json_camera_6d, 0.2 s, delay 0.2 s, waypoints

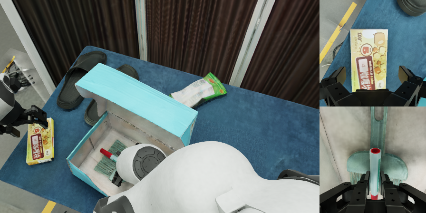R -105 171 858, -27 18 95, -52 80 -30, 15. L -393 72 887, 20 49 85, 95 -29 -6, 85. Camera 859, 0 -54 -84
{"right": {"position": [-0.105, 0.171, 0.858], "rotation": [0.808, 0.577, 0.116, -0.524, 0.796, -0.303], "gripper": 0.015}, "left": {"position": [-0.393, 0.072, 0.887], "rotation": [-0.220, -0.820, 0.528, 0.955, -0.292, -0.056], "gripper": 0.085}}

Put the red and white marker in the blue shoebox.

{"right": {"position": [-0.106, 0.171, 0.864], "rotation": [0.811, 0.572, 0.122, -0.514, 0.798, -0.315], "gripper": 0.000}, "left": {"position": [-0.394, 0.072, 0.887], "rotation": [-0.220, -0.824, 0.523, 0.955, -0.291, -0.056], "gripper": 0.085}}
